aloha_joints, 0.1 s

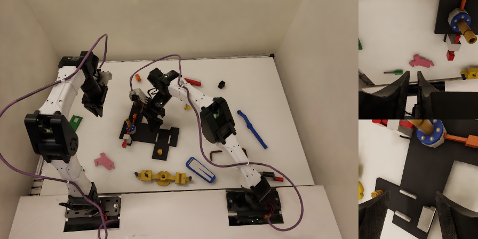R joints 39 145 133 -68 -45 -42, 326 89 73, -35 63 -69, 91 7 -40, 67. L joints -4 108 102 -80 1 6, 332 284 166, 6 -2 -100, -18 -98 1, 12. Camera -169 -24 945, 51 -1 -86, -4 -100 -1
[-0.072, 1.882, 1.773, -1.398, 0.021, 0.102, 0.15, 0.678, 2.537, 2.326, -1.183, -0.786, -0.737, 0.82]

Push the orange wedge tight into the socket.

[-0.072, 1.882, 1.773, -1.398, 0.021, 0.102, 0.15, 0.710, 2.479, 2.275, -1.188, -0.539, -0.346, 0.82]
